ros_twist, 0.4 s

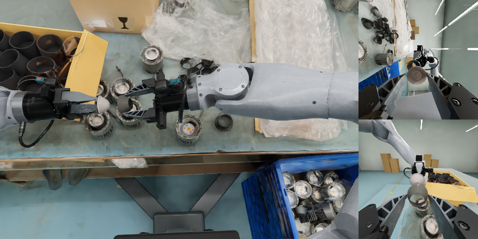R 355 115 227, 0 97 -23, 100 0 1, 44. L 351 188 234, 0 -100 0, 0 0 100, 44. Camera 101 -1 777, 36 -1 -93, -4 -100 0

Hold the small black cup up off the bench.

right_twist: {linear: {x: -0.005, y: 0.031, z: 0.017}, angular: {x: 0.37, y: 0.00, z: -0.01}}
right_gripper: {position: 0.041}
left_twist: {linear: {x: 0.000, y: 0.000, z: 0.000}, angular: {x: 0.00, y: 0.00, z: 0.00}}
left_gripper: {position: 0.000}
